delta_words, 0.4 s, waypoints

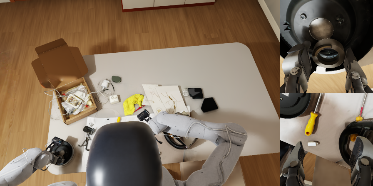R 72 1080 241, -5 100 7, 78 0 63, 80. L -530 1195 89, 4 100 8, 93 -1 -36, 52. Camera 1225, -2 91 41, 100 2 0

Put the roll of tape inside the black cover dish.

R right 0 tipaway 0 open 1 L down 5 away 2 tipaway 0 open 15
